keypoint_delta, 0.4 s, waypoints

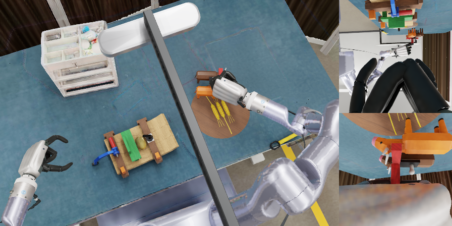R 183 1125 558, 1 65 76, -100 -1 2, 16, tips -12 99 109, -31 110 139, -31 74 86, -43 74 67, -58 71 57. L -308 1067 272, 90 34 28, -28 -3 96, 63, tips 25 86 130, 45 135 145, 34 77 77, 47 83 63, 62 81 51. Camera 1262, 0 94 35, 100 0 0

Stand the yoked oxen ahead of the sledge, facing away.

R467495413410499496444499480t500500500i500500500m500500500 L500500500498500504501501496t500500500i500500500
